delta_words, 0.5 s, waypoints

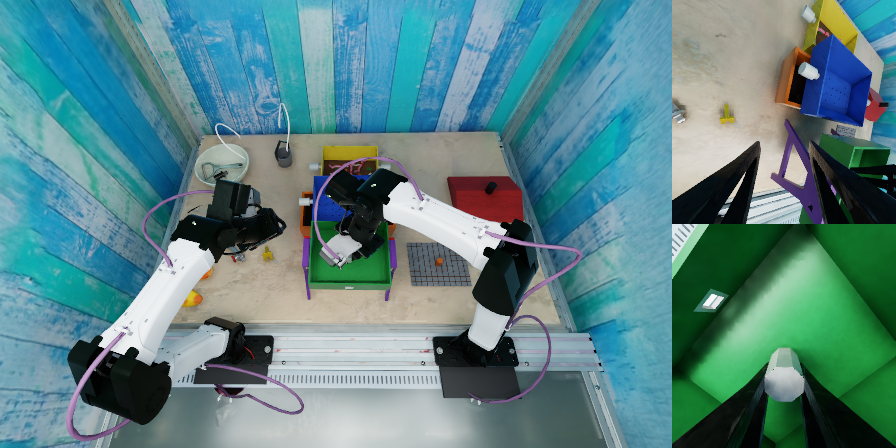R 20 692 311, -22 97 -11, -70 -8 71, 26. L -170 673 370, 35 81 46, 84 -49 21, 51. Camera 852, -2 87 49, 100 2 0

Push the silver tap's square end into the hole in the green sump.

R right 8 down 30 near 9 tipnear 4 tipright 3 close 26 L left 69 down 63 near 16 tipnear 18 ccw 18 tipleft 17 close 10
